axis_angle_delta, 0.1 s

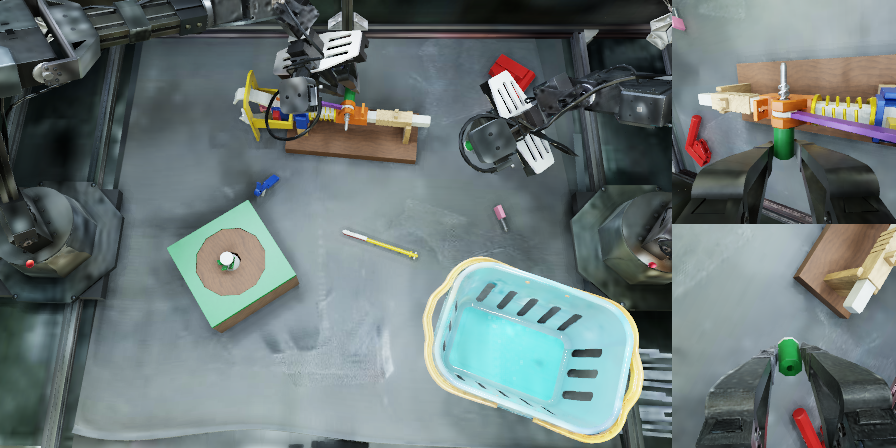R 149 -204 93, 9 48 -87, 80 49 35, 16. L 242 -6 97, -11 -46 -88, 10 88 -47, 16. Camera -248 -5 862, 32 2 -95, 2 -100 -2

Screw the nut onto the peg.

right position: -2.2 3.3 1.1; rotation: 0.99 0.02 -0.13 7.6; gripper: 0.0
left position: 0.0 -0.4 0.1; rotation: 0.15 -0.49 0.86 0.1; gripper: 0.0
